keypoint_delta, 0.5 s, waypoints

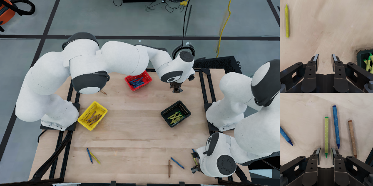R 318 994 25, 0 100 0, 95 0 32, 23. L 205 928 479, -1 100 1, 42 2 -91, 28. Camera 1016, -1 90 44, 100 1 0

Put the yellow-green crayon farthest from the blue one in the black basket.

R499500495499500500499501500 L503532627525498505534500508
